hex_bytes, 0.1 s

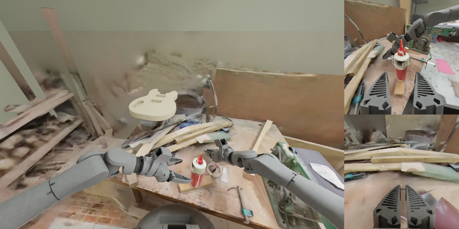R 238 681 582, -29 65 70, 92 0 39, 18. L 62 560 363, 78 57 27, 33 0 -94, 99. Base. Camera 740, 0 55 84, 100 0 0

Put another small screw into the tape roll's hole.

7718037147CE7FD81DF468008008008008008002AF800800800
